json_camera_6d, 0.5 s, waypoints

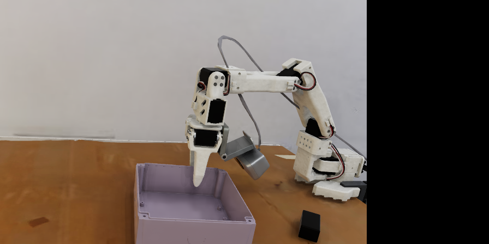R 20 84 551, -13 96 26, -15 -28 95, 21. Camera 274, 14 -95 -28
{"arm": {"position": [0.020, 0.084, 0.551], "rotation": [-0.980, -0.090, -0.177, -0.146, -0.281, 0.949], "gripper": 0.021}}

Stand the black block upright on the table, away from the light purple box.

{"arm": {"position": [0.032, 0.059, 0.548], "rotation": [-0.985, -0.119, -0.128, -0.091, -0.272, 0.958], "gripper": 0.022}}
